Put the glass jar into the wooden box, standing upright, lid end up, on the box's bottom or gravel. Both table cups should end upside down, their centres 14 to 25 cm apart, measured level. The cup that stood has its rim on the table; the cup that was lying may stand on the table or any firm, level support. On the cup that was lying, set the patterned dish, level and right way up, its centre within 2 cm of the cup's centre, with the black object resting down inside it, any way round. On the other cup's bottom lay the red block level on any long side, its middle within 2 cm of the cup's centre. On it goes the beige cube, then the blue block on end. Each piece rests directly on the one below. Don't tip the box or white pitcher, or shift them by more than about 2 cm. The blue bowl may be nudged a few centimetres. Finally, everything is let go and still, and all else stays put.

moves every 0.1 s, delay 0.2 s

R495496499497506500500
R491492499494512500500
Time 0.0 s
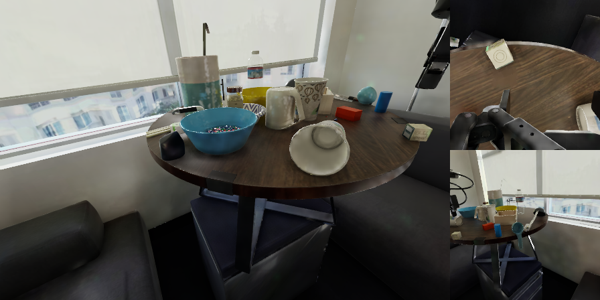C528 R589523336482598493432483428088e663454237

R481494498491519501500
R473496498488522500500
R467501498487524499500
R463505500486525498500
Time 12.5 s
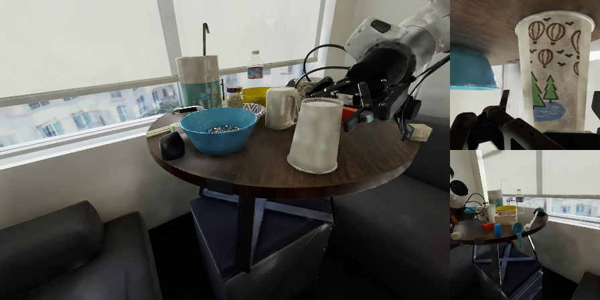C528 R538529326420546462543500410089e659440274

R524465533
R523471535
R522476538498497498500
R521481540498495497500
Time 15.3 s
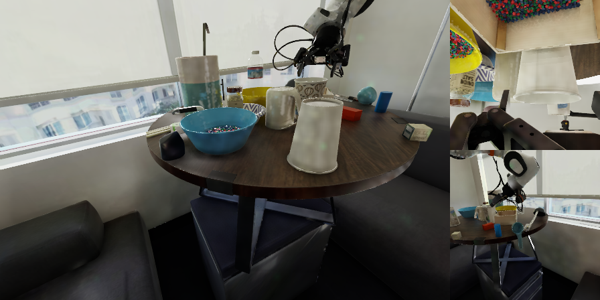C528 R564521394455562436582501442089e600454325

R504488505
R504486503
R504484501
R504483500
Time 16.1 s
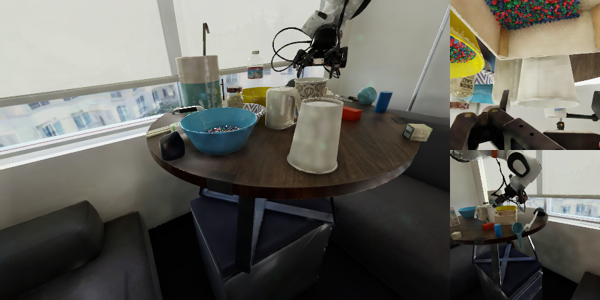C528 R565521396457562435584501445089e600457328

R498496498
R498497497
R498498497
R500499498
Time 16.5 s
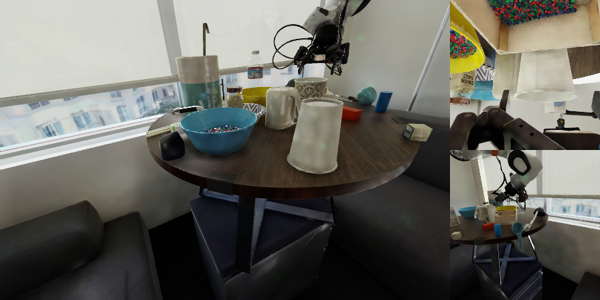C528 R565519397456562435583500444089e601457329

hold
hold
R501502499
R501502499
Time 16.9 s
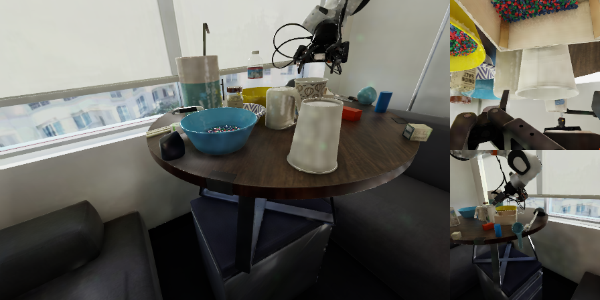C528 R565518396456562435583500444089e601456328

R501502499
hold
hold
hold
hold
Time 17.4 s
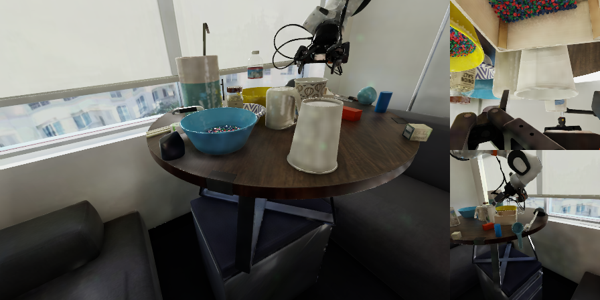C528 R565519396456561434583500444089e601456328

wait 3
R495509492
R491516484
R487524476
R486528471
R489526473
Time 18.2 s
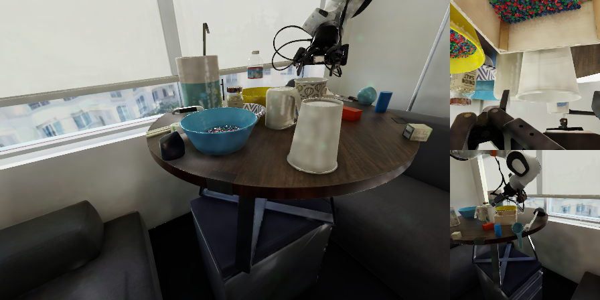C528 R563521395455561435582500443089e600455327

R493521476
R498514483
R501509488
R503505493
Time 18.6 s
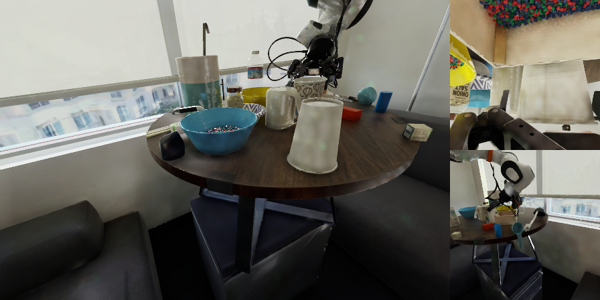C528 R558529388455561434582499443089e599452322

R504503495
R504502497
R504502498502498499500
R504501499502498499500e506496499
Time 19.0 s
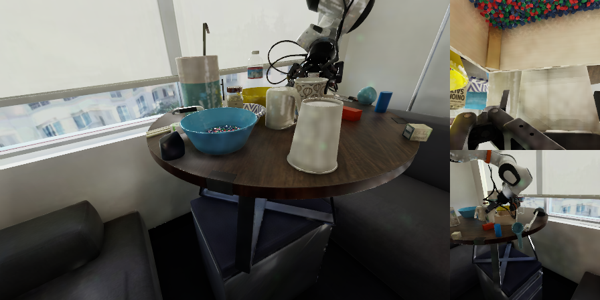C528 R557531385455560434582500443089e599451320

R504501500502498499500e506497499
R504500500
R505499501
R505499502501499499460
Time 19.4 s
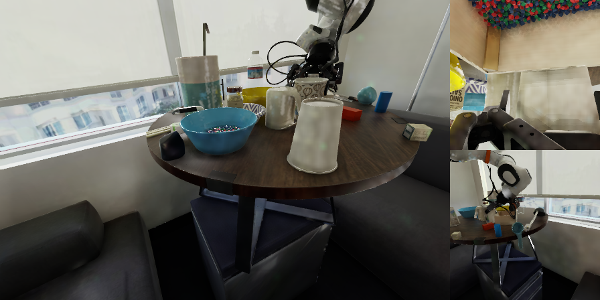C528 R557531384456561434583500444089e599450320

R504500502501499500460
R502501501500500500460
R500502500500500500460
R500491500500500500460
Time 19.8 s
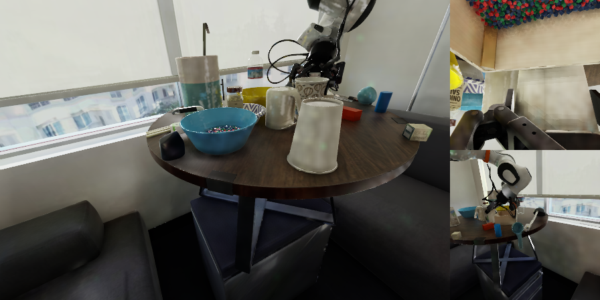C528 R558531385456562435583500444081e601450319

R500481499500499500460
R506473493503500496490
R512467487506501492490
R516472479510503486490
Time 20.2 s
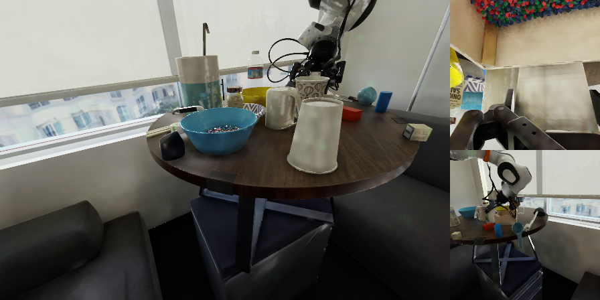C528 R558529385456562435583500444081e602449318

R517479473514506483490
R516489466515507483490
R515495461515508483490
R514499459515508484490
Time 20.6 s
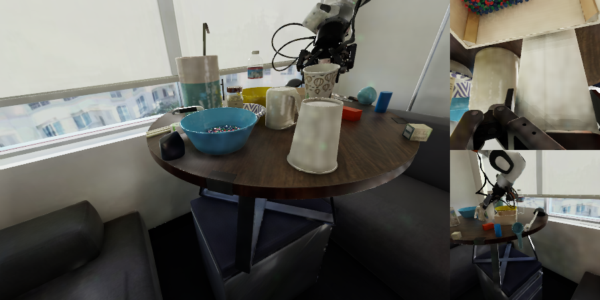C528 R564523382467576444583494444081e610442309

R513502459515508485490
R510504460516509485490
R509505462517509485490
R507506465517509485490e550502462
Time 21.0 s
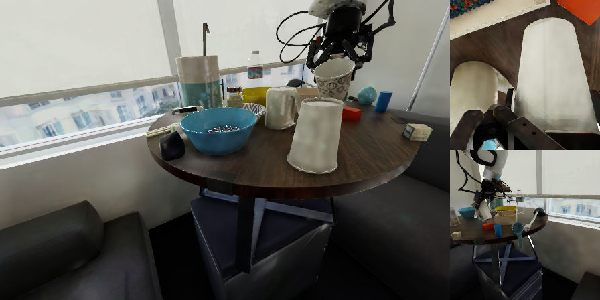C528 R569523373481590460578489439081e629435294

R507507468517509485490e538503465
R507509472517510484490
R508511475518511483490
R506512478518511483490
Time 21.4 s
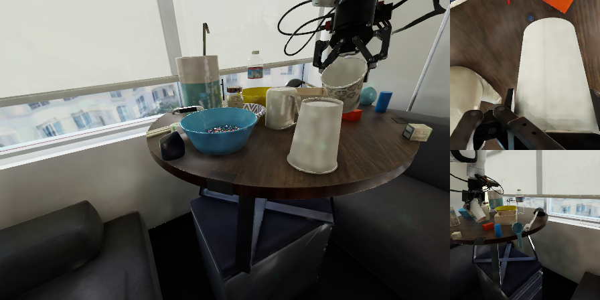C528 R570523363496598478573488433081e643435284

R505513480518510483490
R503514483518510484490
R502515485518510484490
R501517488518511484490
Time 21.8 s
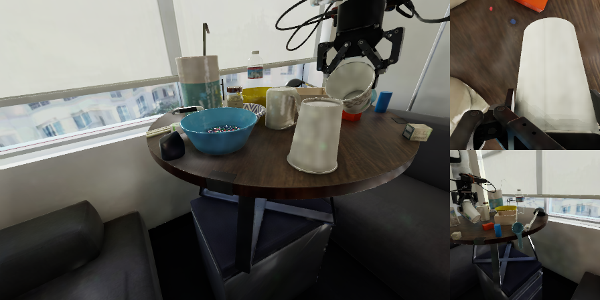C528 R570525356513599498567490427081e647436276

R500519490519511483490
R500522494517510485490
R500525498515509486490
R501525502512508488490
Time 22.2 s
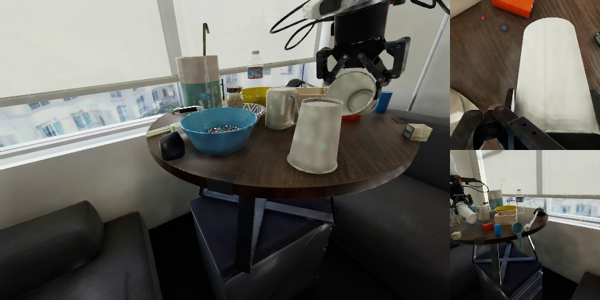C528 R568528351529594517561496421081e646436273

R502521505508508491490
R502518506504507494490
R502516507502506496490
R502516507501506497490
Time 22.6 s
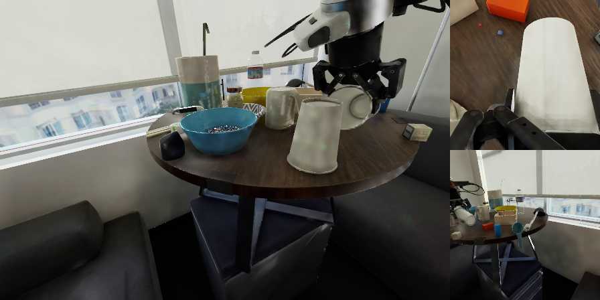C528 R568533349539587528559500419081e641435273

R502516506501505498490
R502516505501505498490
R503516504500505498490
R503513504500505498490
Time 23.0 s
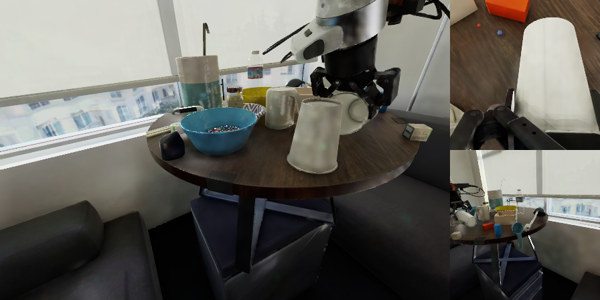C528 R568536350541586530558501418081e638434274

R503510505499505499490
R502508505500505499490
R502507505499505499490
R502507504499504499490
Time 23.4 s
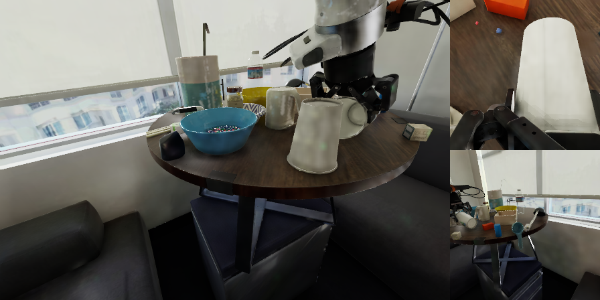C528 R568538350542586530558501418081e637434274

R503507504499504499490
R502506504499504499490
R501504503499503499490
R499502503
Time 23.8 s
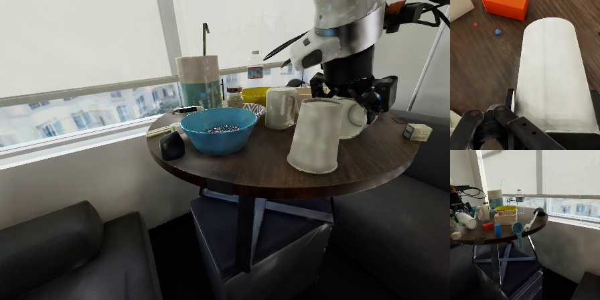C528 R568539350542586529556501417081e637434275

R498499502
R497498502
R498497500
R499498499
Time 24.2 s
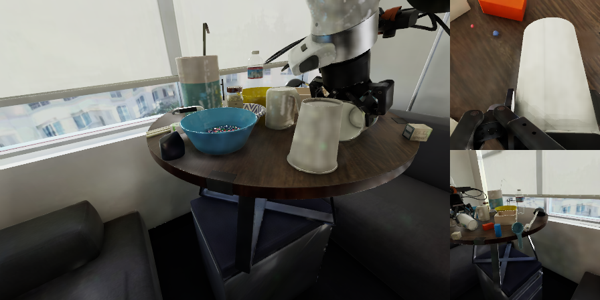C528 R569540351544585528554500416081e635434276

R500499498
R501500497
R501500497
R501500497
R501500497
R501500498
R502500498
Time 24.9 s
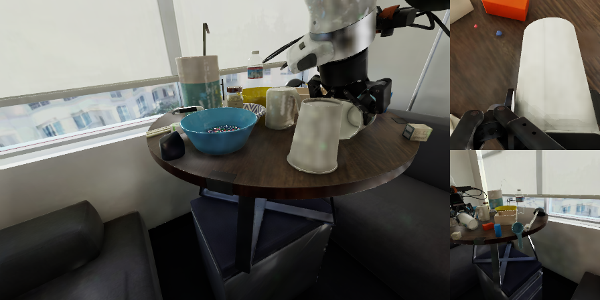C528 R568539351543586528554500416081e635434276

R502500498
R502500499
hold
hold
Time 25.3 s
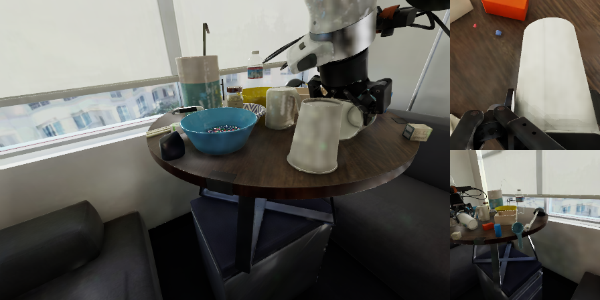C528 R568539351544586528554500416081e635434276

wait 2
R500499499500500500514
R500499499500500500508
R502498500496500507508
R503497501491500514500
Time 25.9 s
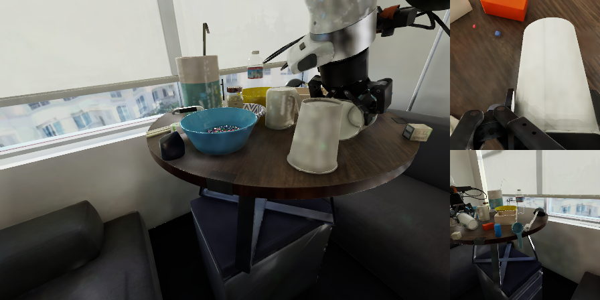C528 R568539351544585528554500416083e635434276

R504497503487500520500
R505496504486499524500
R505497503487499526500
R504498501487499526500
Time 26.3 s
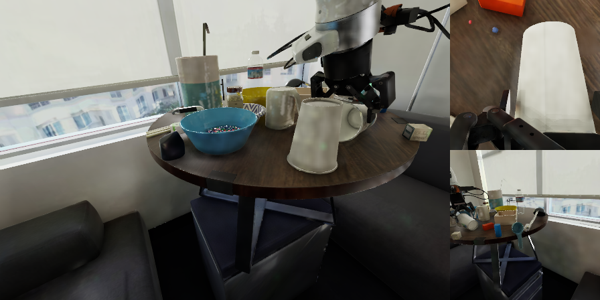C528 R569539351535592519553497415089e639434276

R504500501487499526500
R503501501487499526500
R502503502487499526500
R501503502488499526500
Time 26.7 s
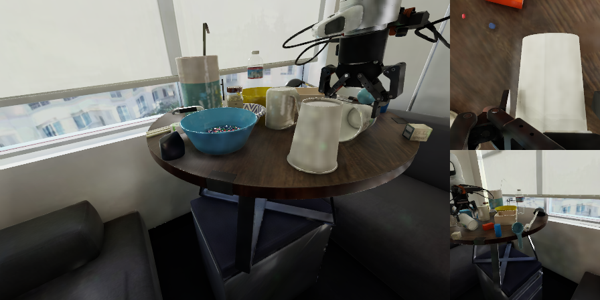C528 R571538353510600502553496416089e651437274

R500504502488500526500
R499504502488500526500
R499504503488500526500
R499504504488500525500
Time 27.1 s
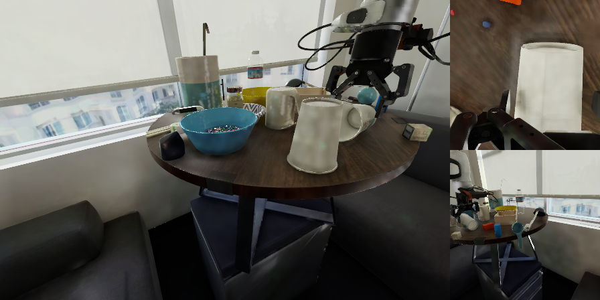C528 R573540353485598486554496416089e658440275

R499505505488500525500
R499506506488501525500
R499506506489501523500
R500505507490501521500
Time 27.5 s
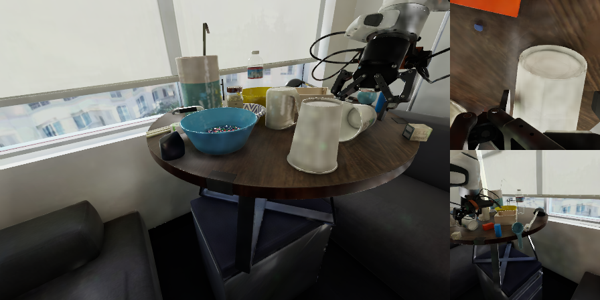C528 R574542353462588472555497417089e664442279

R499503507493501516500
R499500507495501512500
R499498507497500507500
R500496507499500505500
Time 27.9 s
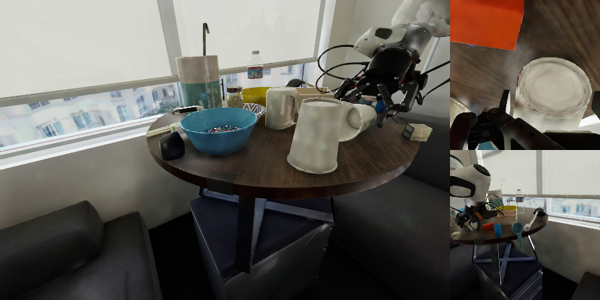C528 R574544353448577465554498416089e667444283

R500496508500500503500
R501497508
R501497508
R501497507
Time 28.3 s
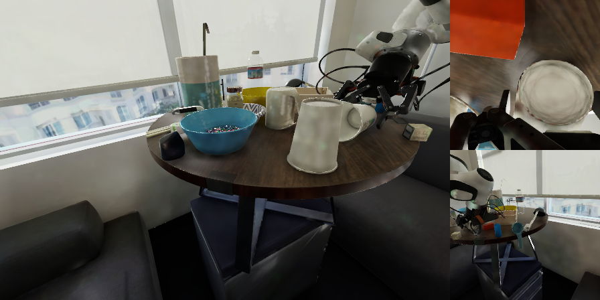C528 R574544353444574462554499416089e668445285

R501497507
R501498505
R501500503500500500460
R501502501500500500460
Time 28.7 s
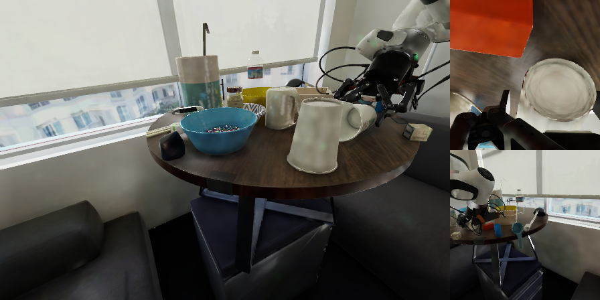C528 R574543355443573463554500416089e668445285

R501503500499500500460
R500503499500500500460
R500492499500500497460
R501482499501500494460
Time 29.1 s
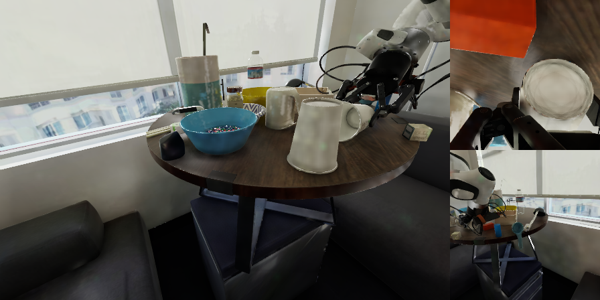C528 R574543355442573463554500416069e668445285

R501482500501500494460
R503486501502501495490
R505494501501502496490
R508498500501502496490
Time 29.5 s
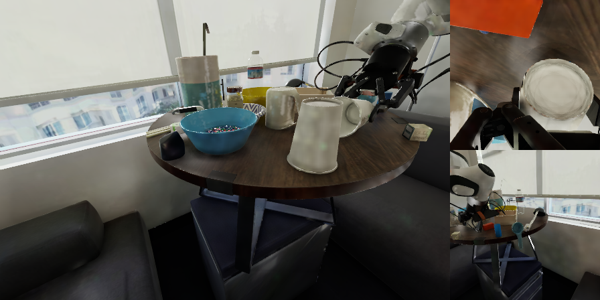C528 R573540355444574462555500417069e667444285

R508499499501502497490
R507499499501502497490
R506499498
R503499497
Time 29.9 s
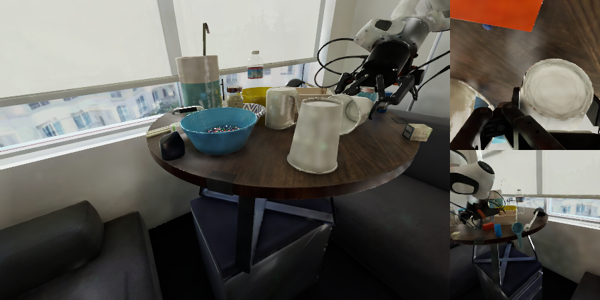C528 R573539356445575463555499416069e667444284

R501500497
R499500496
R499500497
R499500498
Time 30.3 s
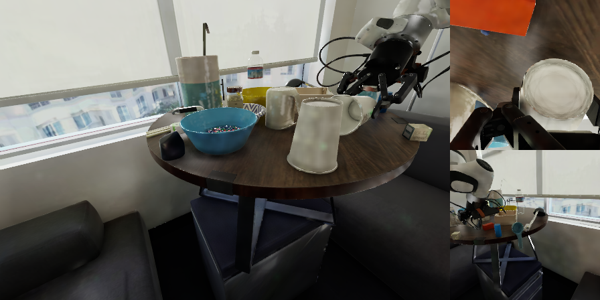C528 R575539356446576464554498416069e667444283

hold
hold
R499501502
R499501502
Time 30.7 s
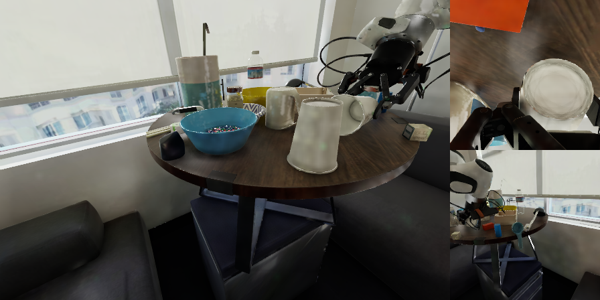C528 R575538355446576464554498416069e668445282

R499501502
R499501502
R500492502502501492490
R501484502504502484490
R502478502507502478490
R503475502507503475490
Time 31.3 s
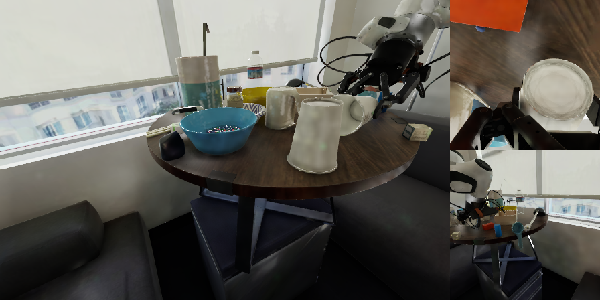C528 R575538355447578465553498415069e668444281

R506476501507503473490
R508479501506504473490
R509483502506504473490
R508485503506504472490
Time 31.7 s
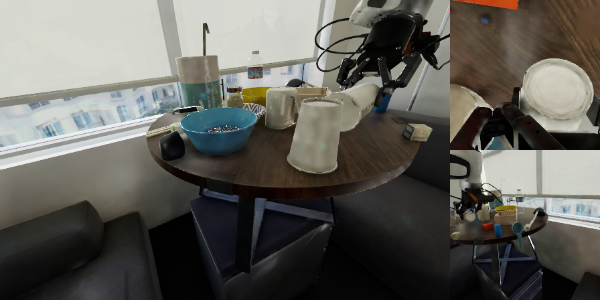C528 R574532355466590474549493413069e664442276

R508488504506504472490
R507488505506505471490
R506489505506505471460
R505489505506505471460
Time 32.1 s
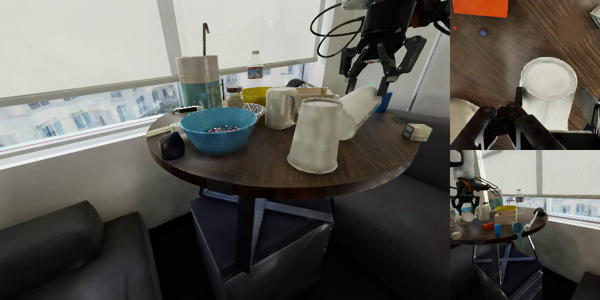C528 R576527355489598483542490410060e659440274

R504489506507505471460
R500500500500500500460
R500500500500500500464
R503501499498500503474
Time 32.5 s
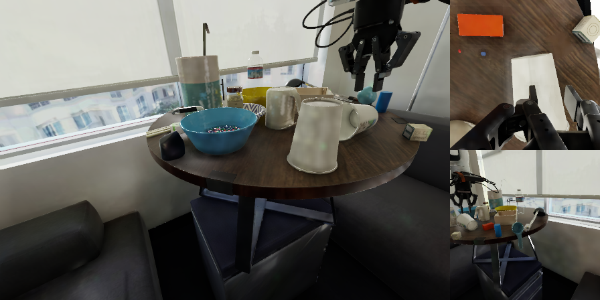C528 R577524355512599492535488407031e652438274

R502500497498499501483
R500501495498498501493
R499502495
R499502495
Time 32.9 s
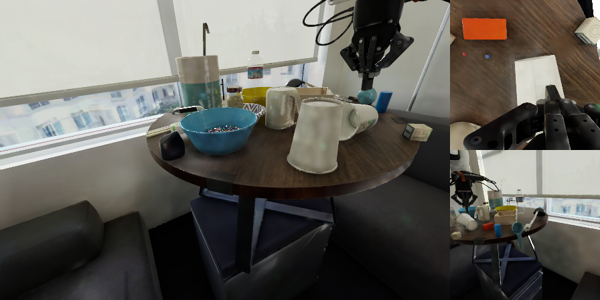C528 R578523356511599493534490406000e652437274

R499502495
R499502495
R499501496
R499500496
R499500497
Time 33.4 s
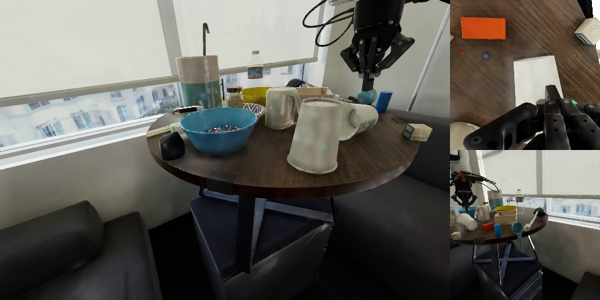C528 R578524356512599493535489407000e652437273

R499499498
hold
hold
hold
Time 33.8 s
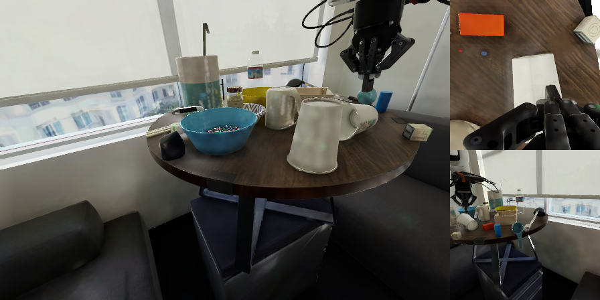C528 R578524355511599492536488407000e652437273

hold
R502495501498500505500
R502491502496499511500
R505495505494498517500
R507501508493497522500
